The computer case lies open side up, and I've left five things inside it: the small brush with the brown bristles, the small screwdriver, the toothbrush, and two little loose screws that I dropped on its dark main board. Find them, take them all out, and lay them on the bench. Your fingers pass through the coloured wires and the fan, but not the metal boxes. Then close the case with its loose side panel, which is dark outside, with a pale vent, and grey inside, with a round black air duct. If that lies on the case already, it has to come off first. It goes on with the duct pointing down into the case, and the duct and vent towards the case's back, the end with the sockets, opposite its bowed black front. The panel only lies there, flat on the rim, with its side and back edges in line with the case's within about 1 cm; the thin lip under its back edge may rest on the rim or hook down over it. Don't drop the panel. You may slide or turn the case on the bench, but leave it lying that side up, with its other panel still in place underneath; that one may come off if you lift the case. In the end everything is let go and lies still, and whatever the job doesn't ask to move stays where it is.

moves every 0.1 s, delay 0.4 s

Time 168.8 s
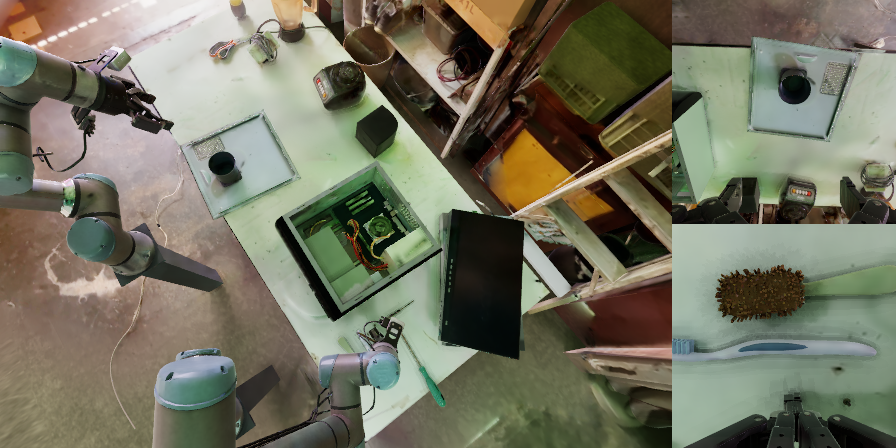C573 R540786237515597517443494582001 L394680375540587529440501580087

R500499501500500499540
R500499501500500499540
R501499501500500500540
R501499501500500500540
R500499501500500500528
R500500500500500500513
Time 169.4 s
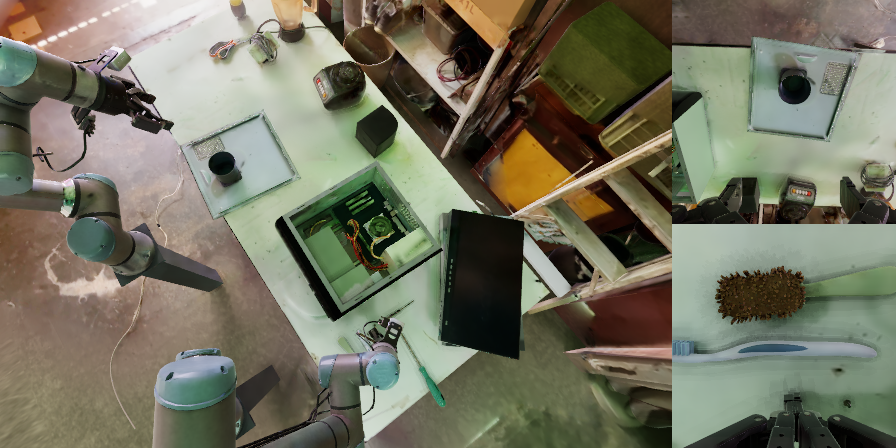C573 R540786237516597517443495582010 L394680375540587529440501580087

R501500500500500500513
R500500500500500500507
hold
hold
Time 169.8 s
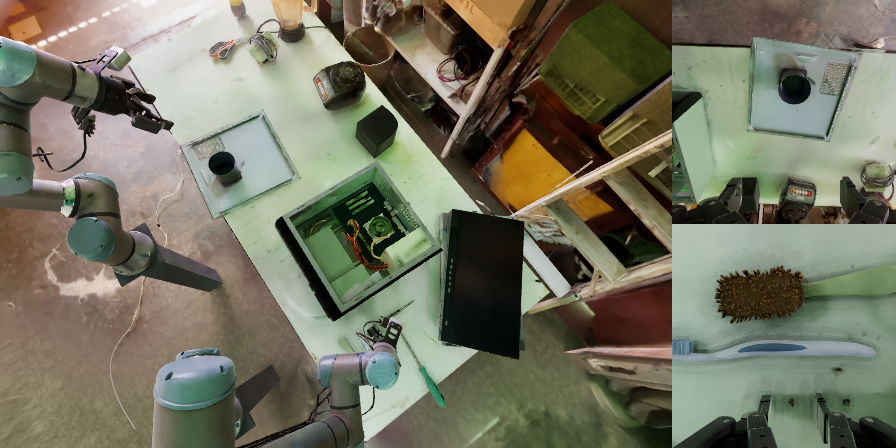C573 R540786237516597517443495582047 L394680375540587529440501580087

hold
R500490503
R498462511502499500500
R493423521504498499500
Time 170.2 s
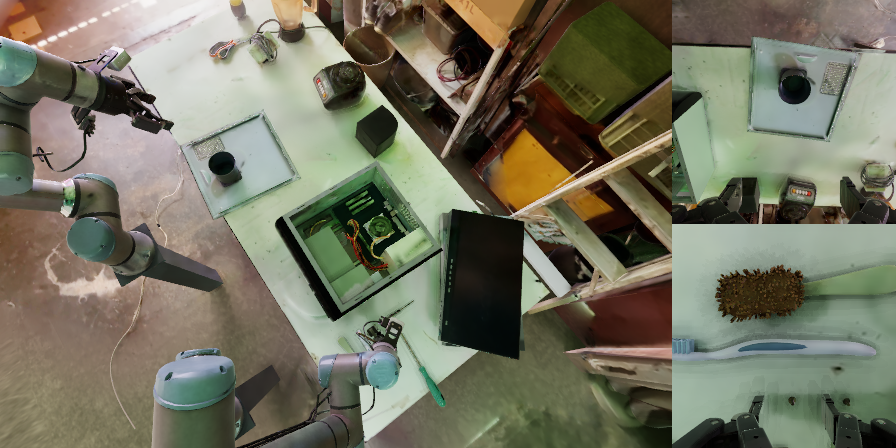C573 R540786238516597517443495582054 L394680375540587529440501580087

R483386530505497498500
R483400526505497498500
R472387528505496498500
R464389526505496498500
R464403522504497499500
R471429516503498499500
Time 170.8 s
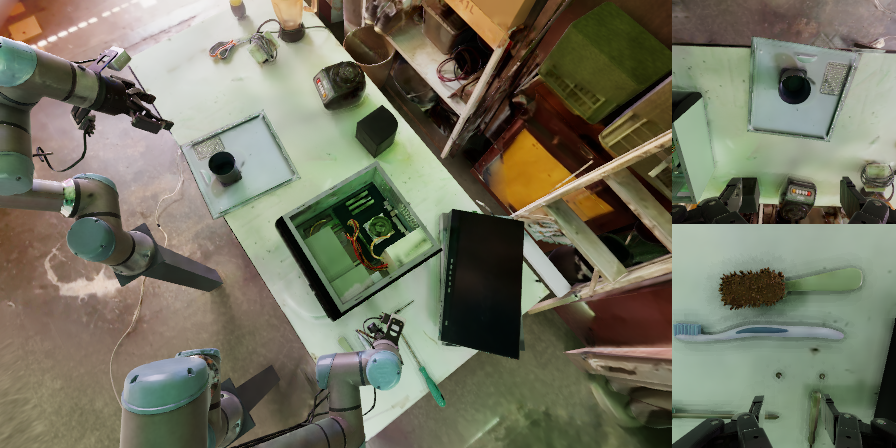C573 R539767243516597520441493581054 L394680375540587529440501580087

R481455510
R489476505
R495488503
R498494501
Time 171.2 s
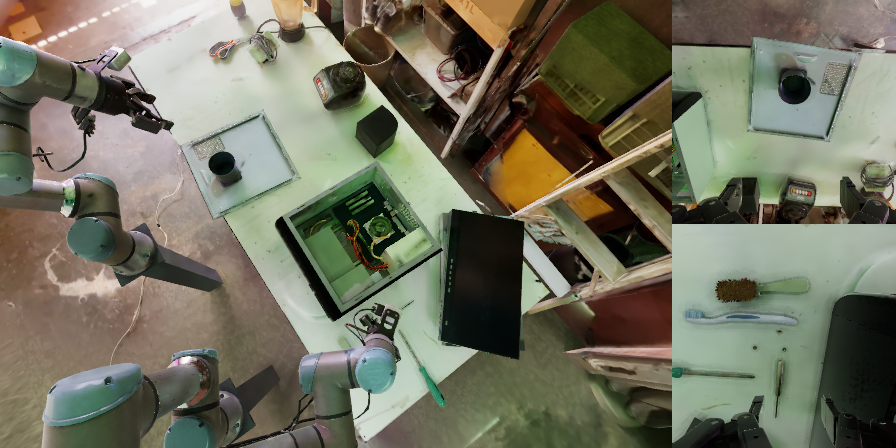C573 R531743248517596524439491579054 L394680375540587529440501580087

R499497501
hold
hold
hold
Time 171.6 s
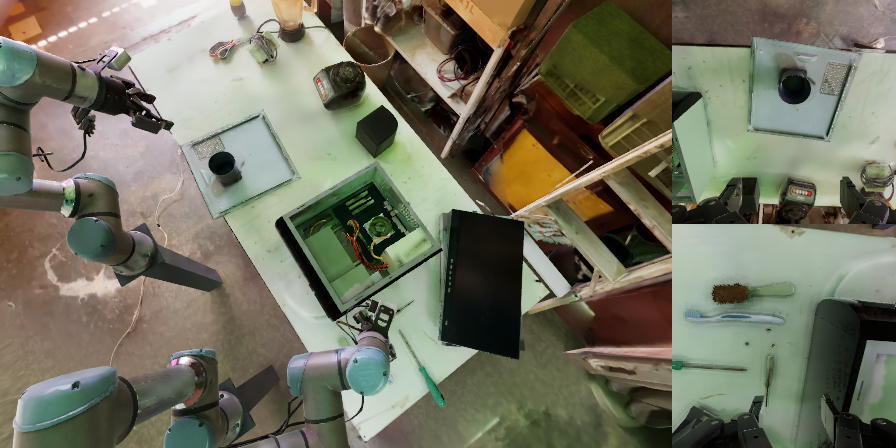C573 R529737249517595525439490578054 L394680375540587529440501580087

hold
hold
L501502501500501501500
L506509504500503503500
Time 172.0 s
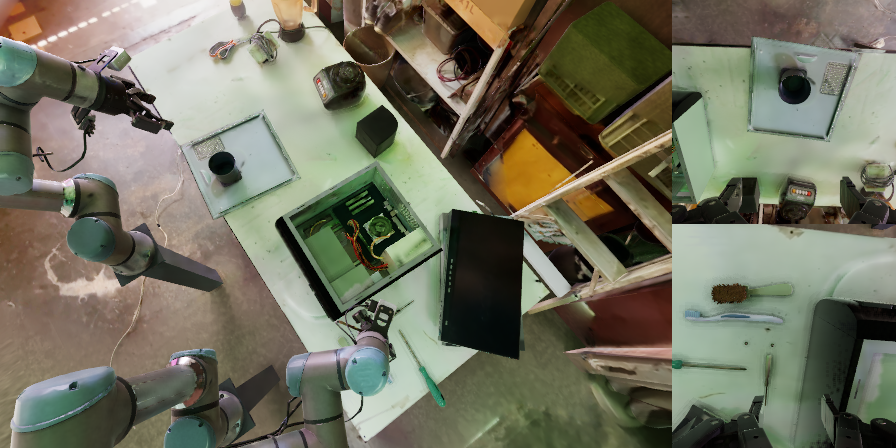C573 R528736250517595525439490578054 L394680375540587529440501580087

L512520508500507507500
L519534513500511511500
L524549518500516515500
L528564523499520519500
L529579528497524521500
L527591532495527523500
L523602534492530523500
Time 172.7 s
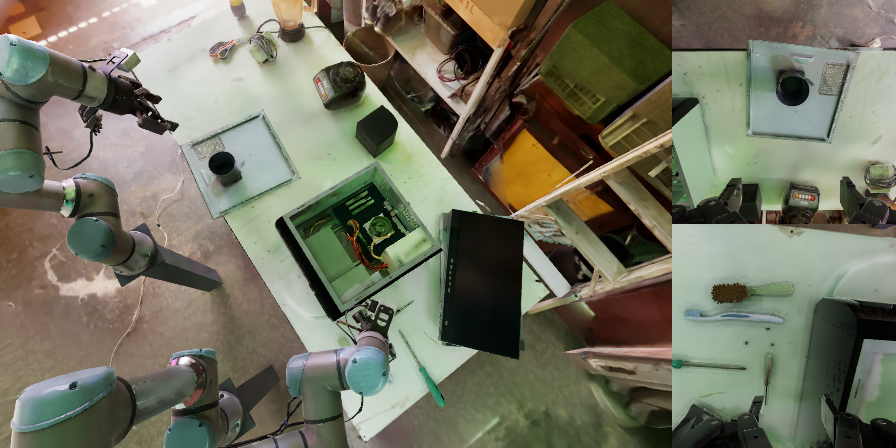C573 R528736250517595525439490578054 L398686377536590526446497584087

L517610535490531523500
L511616534488532521500
L503618532486532519500
L496616528485531516500
